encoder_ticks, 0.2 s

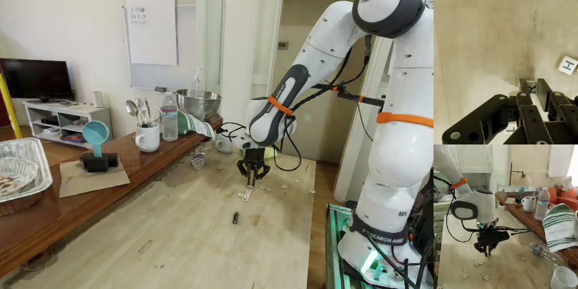R joints -21 4 -2 -152 -1 157 -113, 387 -166 26, 0 0 -100, -100 -1 0, 17. Camera 224 637 525, 34 -86 -39, -92 -39 4
1812,2096,2022,315,2039,3839,757,17

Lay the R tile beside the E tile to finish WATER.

1813,2110,2022,315,2039,3852,760,0
